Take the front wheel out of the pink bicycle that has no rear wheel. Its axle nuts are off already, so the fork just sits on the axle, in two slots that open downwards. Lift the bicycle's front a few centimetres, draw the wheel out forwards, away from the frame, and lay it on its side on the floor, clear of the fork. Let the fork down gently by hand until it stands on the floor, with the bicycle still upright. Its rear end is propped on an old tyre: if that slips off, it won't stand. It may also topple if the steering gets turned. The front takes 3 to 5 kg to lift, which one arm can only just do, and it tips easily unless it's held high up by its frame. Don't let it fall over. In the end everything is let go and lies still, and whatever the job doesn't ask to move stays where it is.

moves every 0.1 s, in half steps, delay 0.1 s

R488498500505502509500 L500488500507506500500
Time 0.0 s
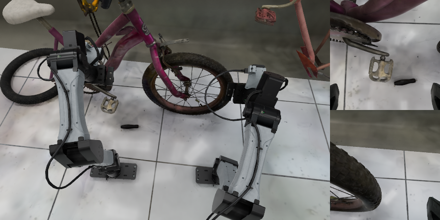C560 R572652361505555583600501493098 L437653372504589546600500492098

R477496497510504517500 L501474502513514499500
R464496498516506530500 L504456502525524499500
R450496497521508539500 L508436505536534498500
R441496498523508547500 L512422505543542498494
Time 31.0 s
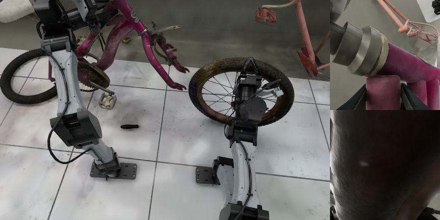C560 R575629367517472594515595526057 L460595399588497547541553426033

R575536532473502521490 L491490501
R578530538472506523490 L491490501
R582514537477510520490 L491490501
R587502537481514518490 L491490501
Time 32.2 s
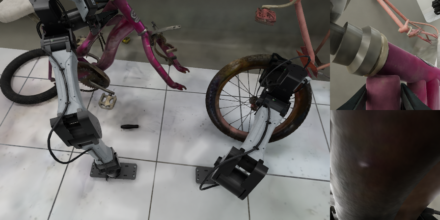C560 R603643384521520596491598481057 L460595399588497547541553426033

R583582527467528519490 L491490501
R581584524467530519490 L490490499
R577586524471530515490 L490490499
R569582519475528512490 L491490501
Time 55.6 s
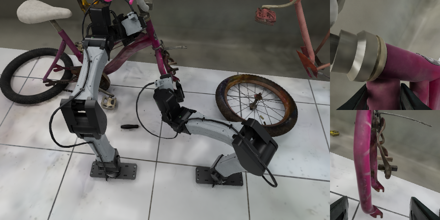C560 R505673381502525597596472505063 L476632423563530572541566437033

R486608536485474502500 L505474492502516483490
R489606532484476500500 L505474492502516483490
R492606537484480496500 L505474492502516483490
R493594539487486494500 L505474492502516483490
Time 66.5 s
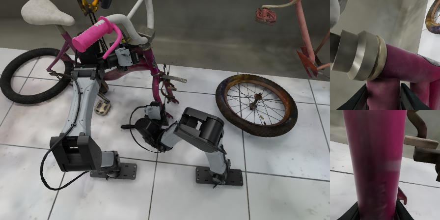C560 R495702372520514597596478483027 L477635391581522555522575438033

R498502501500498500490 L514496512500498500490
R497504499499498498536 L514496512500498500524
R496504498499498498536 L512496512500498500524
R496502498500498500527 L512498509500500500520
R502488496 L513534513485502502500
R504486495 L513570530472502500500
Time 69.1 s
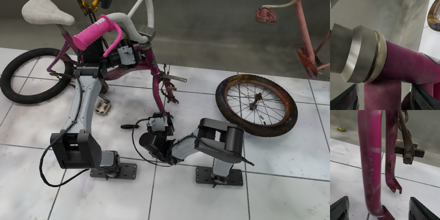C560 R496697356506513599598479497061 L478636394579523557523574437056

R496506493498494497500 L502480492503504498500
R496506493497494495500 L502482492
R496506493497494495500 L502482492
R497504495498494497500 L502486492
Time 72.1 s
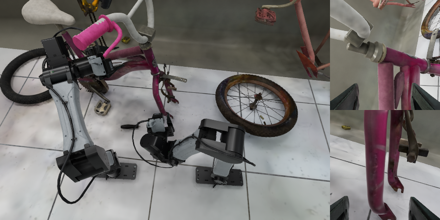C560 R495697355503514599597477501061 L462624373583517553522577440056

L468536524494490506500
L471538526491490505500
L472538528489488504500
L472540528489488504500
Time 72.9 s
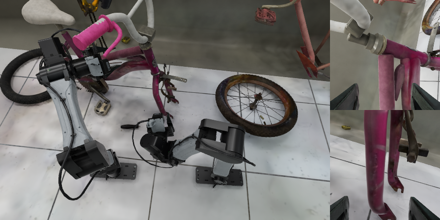C560 R495697355503514599597477501061 L458626375581519555522577440056

L494516506
L497512502
L500506500
hold
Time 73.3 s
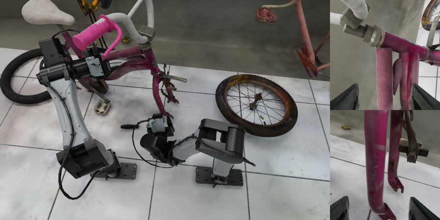C560 R495697355503514599597477501061 L457628376580521556523576439056

hold
hold
hold
hold
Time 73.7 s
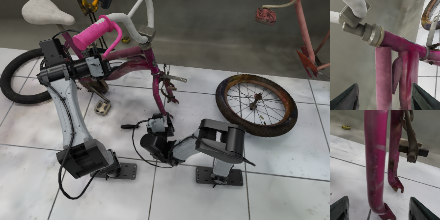C560 R495697355503514599597477501061 L457629376580521556523576439056

hold
hold
L502498499
L502498499
hold
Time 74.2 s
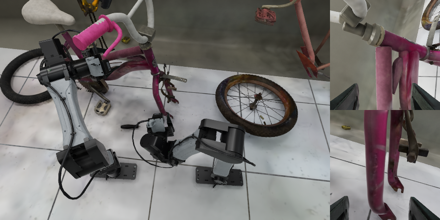C560 R495697355503514599597477501061 L457629376580521556523576439056

L502498496
hold
hold
hold
hold
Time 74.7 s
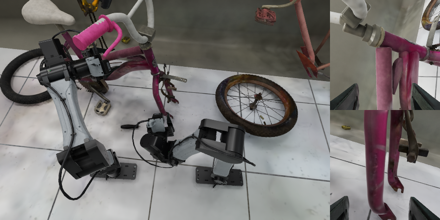C560 R495697355503514599597477501061 L457628376580521556523576439056

done
